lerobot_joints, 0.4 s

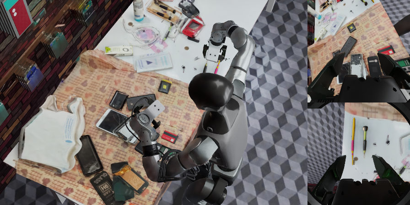R joints -59 -102 86 33 15 -50 56, 167 -387 100, -1 8 -100, 98 18 0, 65. L joints -52 41 -26 -20 4 32 -80, 265 15 136, 5 -69 -72, -90 28 -32, 82. Camera -142 765 1684, 24 -45 -86, -88 -47 0
{"right_j1.pos": -59.1, "right_j2.pos": -102.4, "right_j3.pos": 85.7, "right_j4.pos": 33.0, "right_j5.pos": 15.1, "right_j6.pos": -50.1, "right_j7.pos": 55.6, "right_grip.pos": 80, "left_j1.pos": -52.1, "left_j2.pos": 41.3, "left_j3.pos": -25.6, "left_j4.pos": -20.3, "left_j5.pos": 3.9, "left_j6.pos": 32.0, "left_j7.pos": -80.3, "left_grip.pos": 100}

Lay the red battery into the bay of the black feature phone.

{"right_j1.pos": -59.1, "right_j2.pos": -102.4, "right_j3.pos": 85.7, "right_j4.pos": 33.0, "right_j5.pos": 15.1, "right_j6.pos": -50.1, "right_j7.pos": 55.6, "right_grip.pos": 80, "left_j1.pos": -66.6, "left_j2.pos": 37.4, "left_j3.pos": -50.9, "left_j4.pos": -12.8, "left_j5.pos": 6.8, "left_j6.pos": 13.9, "left_j7.pos": -80.8, "left_grip.pos": 100}
